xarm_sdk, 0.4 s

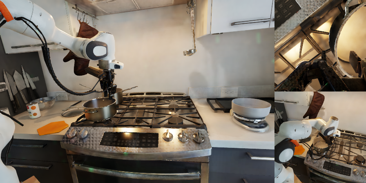R 530 86 195, 2 17 -98, 15 97 17, 46. Camera 4 -569 429, 75 61 -26, 62 -78 -8
arm.set_servo_cartesian([530.3, 86.0, 195.1, 169.9, -0.2, 171.3])
arm.set_gripper_position(438)

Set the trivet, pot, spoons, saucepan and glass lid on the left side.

arm.set_servo_cartesian([536.3, 100.1, 147.2, 170.0, 0.0, 171.4])
arm.set_gripper_position(440)
